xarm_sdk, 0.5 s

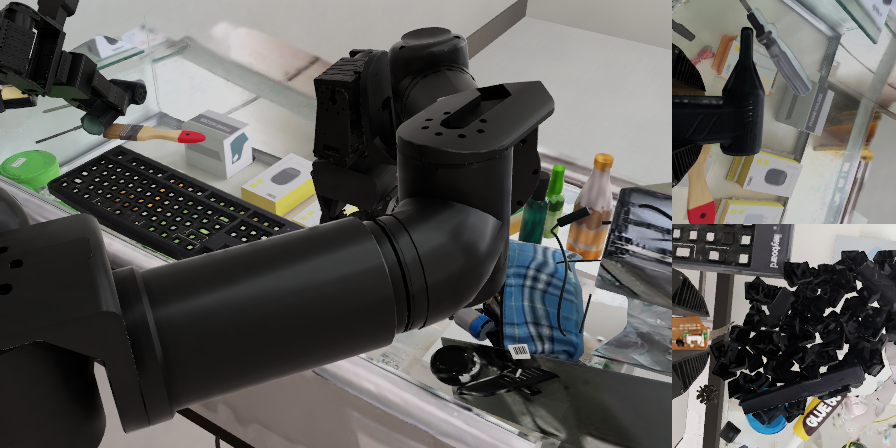R 485 -143 63, 0 1 -100, 9 -100 -1, 26. L 593 398 57, 65 9 -75, 27 -95 13, 39. Camera -152 -551 667, 67 45 -59, 56 -83 0
right.set_servo_cartesian([485.1, -143.4, 62.9, -179.6, -0.2, 5.4])
right.set_gripper_position(237)
left.set_servo_cartesian([593.4, 397.6, 57.2, 170.4, -40.4, 22.0])
left.set_gripper_position(350)

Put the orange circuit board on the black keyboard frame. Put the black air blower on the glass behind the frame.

right.set_servo_cartesian([499.5, -6.5, 53.0, -179.8, -0.5, 5.5])
right.set_gripper_position(0)
left.set_servo_cartesian([726.3, 395.3, 44.9, 169.0, -42.6, 23.0])
left.set_gripper_position(0)
